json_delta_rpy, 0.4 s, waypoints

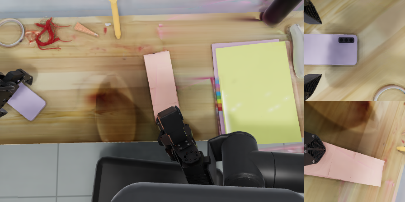R 264 24 23, 51 34 -79, 56 -83 0, 0. L 264 442 34, 7 11 -99, 87 -49 1, 96. Camera 156 45 846, 18 2 -98, 14 -99 0

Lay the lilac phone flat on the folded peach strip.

{"right": {"rotation": {"roll": 0.1, "pitch": -0.1, "yaw": 0.0}}, "left": {"position": {"x": 1.2, "y": 2.1, "z": -25.4}, "rotation": {"roll": 0.5, "pitch": 0.0, "yaw": -0.5}, "grip": 0.86}}
